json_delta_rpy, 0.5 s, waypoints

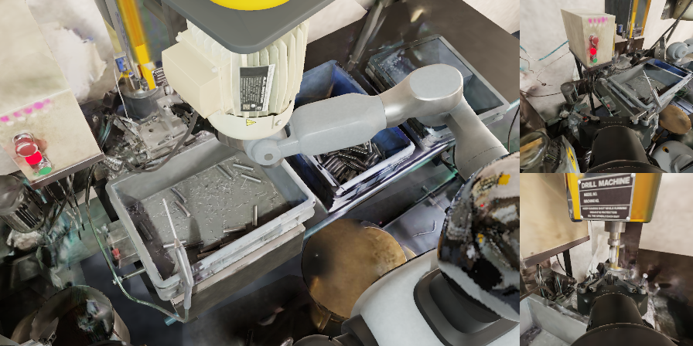R 704 202 184, 86 42 -29, 44 -90 2, 10. L 298 593 280, 70 -38 -60, -48 -88 0, 102. Camera -47 334 1031, 48 -24 -84, -44 -90 0

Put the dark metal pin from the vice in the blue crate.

{"right": {"position": {"x": -18.7, "y": -2.4, "z": 34.3}, "rotation": {"roll": 1.0, "pitch": -10.1, "yaw": -0.1}, "grip": 0.00}}
